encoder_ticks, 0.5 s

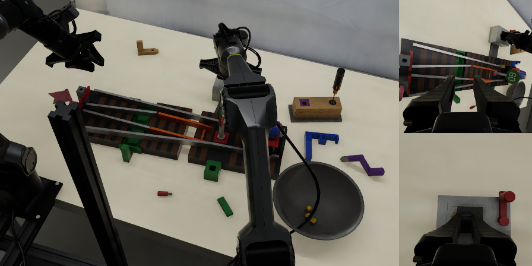R joints 26 139 -116 -9 48 25, 513 -31 67, 41 7 -91, 17 -99 0, 14. L joints 13 76 -54 -37 60 9, 292 247 207, 40 -43 -81, 28 -78 56, 28. Camera -360 -317 960, 57 25 -78, 40 -92 0
2342,3630,726,1943,2593,2336,14,2192,2918,1439,1625,2731,2145,28

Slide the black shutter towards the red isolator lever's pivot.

2316,3611,763,1955,2573,2306,8,2192,2918,1439,1625,2731,2145,28
